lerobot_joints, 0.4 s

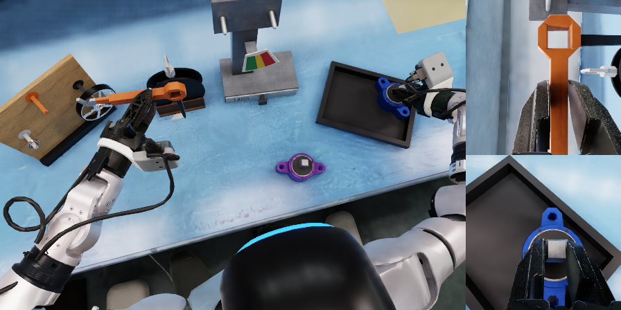R joints -28 -69 5 43 33 27 52, 326 -395 74, 68 18 -71, 25 -97 -1, 16. L joints -28 83 -25 -32 5 7 1, 334 117 252, 82 -57 -8, -11 -1 -99, 14. Camera 80 40 720, 27 -6 -96, -23 -97 0
{"right_j1.pos": -27.7, "right_j2.pos": -69.0, "right_j3.pos": 5.2, "right_j4.pos": 43.3, "right_j5.pos": 32.7, "right_j6.pos": 27.2, "right_j7.pos": 51.6, "right_grip.pos": 19, "left_j1.pos": -27.9, "left_j2.pos": 82.6, "left_j3.pos": -25.2, "left_j4.pos": -32.3, "left_j5.pos": 5.1, "left_j6.pos": 7.5, "left_j7.pos": 0.9, "left_grip.pos": 17}

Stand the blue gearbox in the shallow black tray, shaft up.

{"right_j1.pos": -28.5, "right_j2.pos": -69.1, "right_j3.pos": 5.6, "right_j4.pos": 45.0, "right_j5.pos": 31.8, "right_j6.pos": 25.6, "right_j7.pos": 52.2, "right_grip.pos": 0, "left_j1.pos": -27.9, "left_j2.pos": 82.6, "left_j3.pos": -25.2, "left_j4.pos": -32.3, "left_j5.pos": 5.1, "left_j6.pos": 7.4, "left_j7.pos": 0.9, "left_grip.pos": 0}
